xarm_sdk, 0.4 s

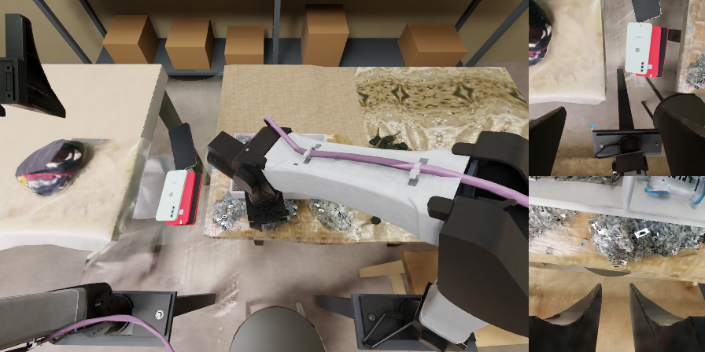R 181 -2 45, 2 0 -100, 16 -99 1, 25. L 279 339 317, 47 -1 -88, -2 -100 0, 87. Camera 50 -3 571, 43 1 -90, 1 -100 -1
right.set_servo_cartesian([181.0, -2.0, 45.3, 179.6, -1.3, 9.0])
right.set_gripper_position(249)
left.set_servo_cartesian([278.9, 339.4, 317.2, 179.7, -28.3, -1.1])
left.set_gripper_position(850)

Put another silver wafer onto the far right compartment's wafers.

right.set_servo_cartesian([178.0, -3.7, 35.6, 178.3, -1.3, 8.6])
right.set_gripper_position(252)
left.set_servo_cartesian([278.9, 339.4, 317.4, 179.7, -28.3, -1.1])
